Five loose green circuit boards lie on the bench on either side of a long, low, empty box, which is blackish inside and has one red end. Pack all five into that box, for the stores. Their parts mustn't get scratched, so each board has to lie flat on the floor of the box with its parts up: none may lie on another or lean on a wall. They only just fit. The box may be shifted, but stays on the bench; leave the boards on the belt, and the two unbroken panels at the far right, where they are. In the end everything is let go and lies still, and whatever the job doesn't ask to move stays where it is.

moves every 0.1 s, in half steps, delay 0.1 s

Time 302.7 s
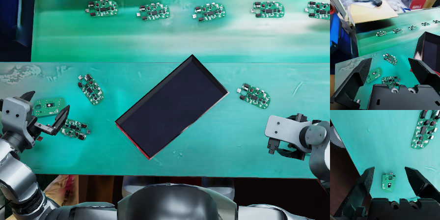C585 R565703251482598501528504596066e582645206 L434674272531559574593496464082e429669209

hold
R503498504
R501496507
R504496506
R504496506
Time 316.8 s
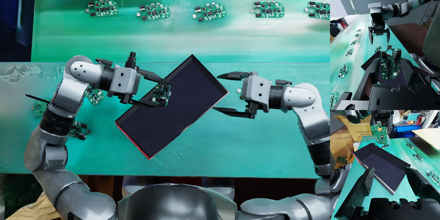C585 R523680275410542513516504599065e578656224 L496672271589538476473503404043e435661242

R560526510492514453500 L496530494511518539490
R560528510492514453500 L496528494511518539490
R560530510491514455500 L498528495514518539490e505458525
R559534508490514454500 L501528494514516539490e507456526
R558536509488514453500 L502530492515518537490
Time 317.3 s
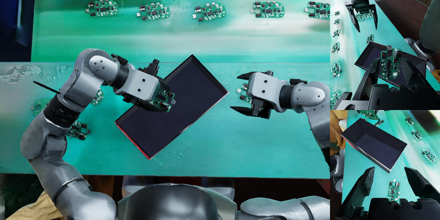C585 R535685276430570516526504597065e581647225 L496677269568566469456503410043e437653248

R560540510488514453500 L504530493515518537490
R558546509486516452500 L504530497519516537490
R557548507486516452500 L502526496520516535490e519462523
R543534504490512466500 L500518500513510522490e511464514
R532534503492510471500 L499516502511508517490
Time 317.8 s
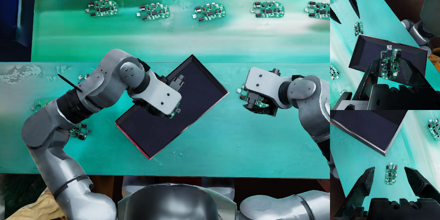C585 R544694276456589512534504594065e580645230 L497683267544585470442501418043e441647253

R526532506491510473500 L501516498510508516490
R522532509494510472500 L504512502514508516490
R524524506496510478500 L504508506513504514490
R522522505494510477500 L504508506513504514490e513472509
R516516508494508477500 L504508506514506512490e515468510
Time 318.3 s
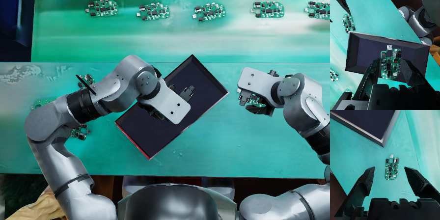C585 R546700276471595507539505592065e577647234 L498686265531591474436500423043e444643256

R513514509494508477500 L503510504512506513490
R518516505494510477500 L503512499510506512490
R515510505496508482500 L504504505509504509490
R515506505499506488500 L503504508516506513490
R514500507501504494500 L504506509520510517490
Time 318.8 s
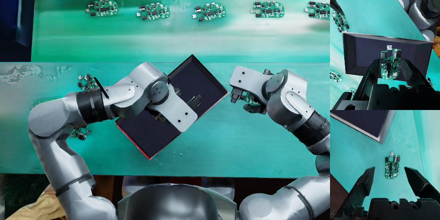C585 R547703276483598503542505591065e575648239 L498688264520595478431498428043e447638258

R511498510504504497500 L503506508521510515490e524470510
R511498510504504497500 L501502512513502509490e513476505
R510496512504504497500 L498500508
R510496512504504497500 L502500505
R510496512504504497500 L504496509
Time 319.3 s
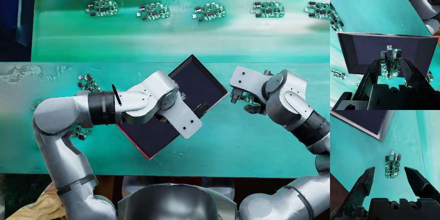C585 R547703276483599502542505591065e575648239 L498689264511598486427499432043e450635259

R508496511505502498500 L504496509
R508496511505502498500 L504496509
R508494511 L504496509
R507494513504502497500 L504496509
R508494511504502497500 L504496509
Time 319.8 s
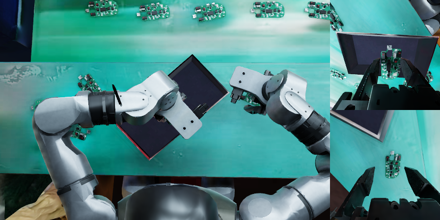C585 R547703276483599502542505591065e575648239 L498689264511598486427498432043e450635259

R510496512505504496500 L504496509
R511496510504504497500 L504494509
R510496512504504497500 L504494509
R508496511 L504496509
R510496512505502498500 L504494509
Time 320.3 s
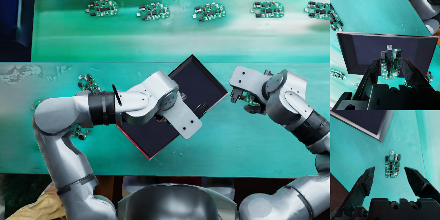C585 R547703276483599502542505590065e575648239 L498689264511598486427498432043e450635259

R508496511505502498500 L504494509
R508496511505502498500 L504496509
R510494512504502497500 L504496509
R510494512504502497500 L504494509
R510496512505504496500 L504494509
R511496510505504496500 L504494509
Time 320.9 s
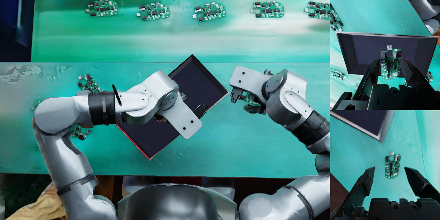C585 R547703276483598502542505591065e575648239 L498689264511598486427498432043e450635259

R510496512505504496500 L504496509
R508494511 L504494509
R510496512 L505496507
R510496512 L504496506
R510496512 L504496506
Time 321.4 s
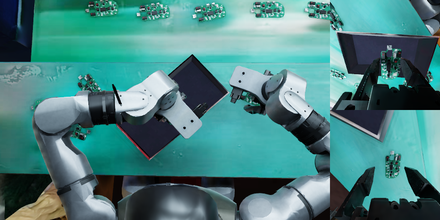C585 R547703275483599502542505590065e574649239 L498689264511598486427498432043e451636259

R511504519506502496500 L511522505505498496490
R514512525508504497500 L517548506506498496490
R513518522508504497500 L512572508505498498490
R511520514505504498500 L504578513505498498490
R508512511505502498500 L499560515505496498490
R506518510 L500546513
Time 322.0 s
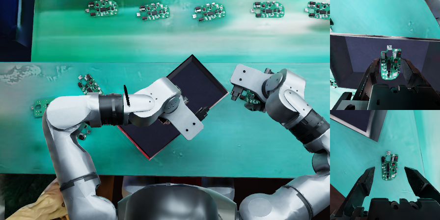C585 R548707278484599505543503590065e574651239 L499703264513598486428500431043e453643260

R506526510 L501540512
R506528510 L502536510
R507522508 L502528510
R508516506 L500520509
R506510505 L500514509
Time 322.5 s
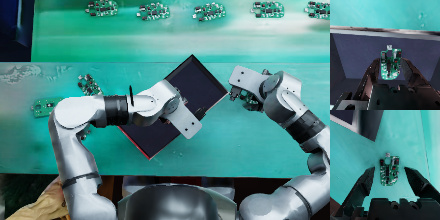C585 R548712278484599506544502590065e573653239 L499710264513598487428500431043e453647259

R506506505502502496491 L501508507503500499514
R506502505502502496491 L503504508503500499508
R507502504501502498495 L502502505
R507502504 L502500505
R507502504 L502500505
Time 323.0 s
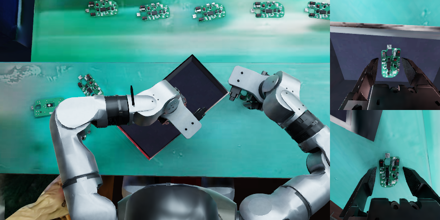C585 R548713278484599506544502590057e573654239 L499711264513598487428501431051e454648259

R507502504 L502500505
R505502503 L502500505
R505502503502502496486 L502500505
R507502504502502496486 L502500505
R507502504501502498492 L502500505
R507502504 L500500504
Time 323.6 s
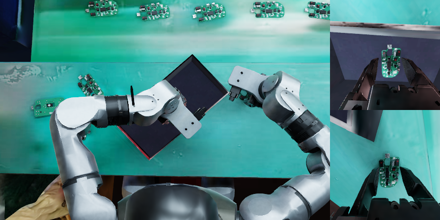C585 R548713278484599506544502590044e573654239 L499711265513598488428501431051e453647259

R507502504
R507502504
R507502504502500496489 L502482501
R507502504502500496489 L502466501
R507490504502502496490 L502446501
R507480504502502496490 L504436497
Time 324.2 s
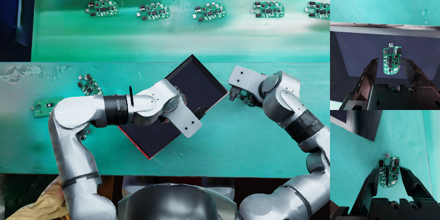C585 R548713278484599506544502590043e573653239 L499707266513599490427503431051e453645259

R507466504504492497491 L497426496498492499500
R506458505505482498490 L491420495498484499500e482468495
R504458505507476499490 L487422495496480498500e480468494
R498460504508474497490 L468436497496478498500
R497458505508474497490 L445448501498478499500
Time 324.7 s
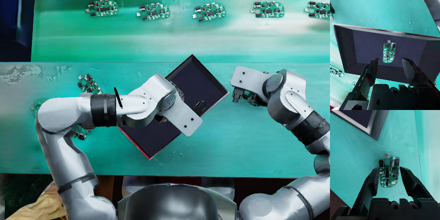C585 R549705278484599507533499595043e575649238 L497691266515598491435503424051e447638257

R497460505508476497490 L437460499498480499500
R496462507508476497490 L436478499498482499515
R494462508508474497490 L430492500498482499515
R490462511508474497490 L426502500498482499508
R486466511508476497490 L428502499498484499500
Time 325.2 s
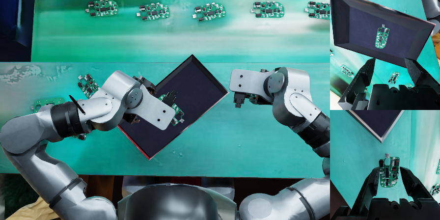C585 R546697279483598508513494599043e576644238 L479687267516599494450502413064e435634249

R480470512508476497490 L428504501499484497500
R482472513508476497490 L428504504499484497500
R477478515507476499490 L426504505499482497500
R470482514507474499490 L425504507501482498500
R469484516507476499490 L425504507500482500500
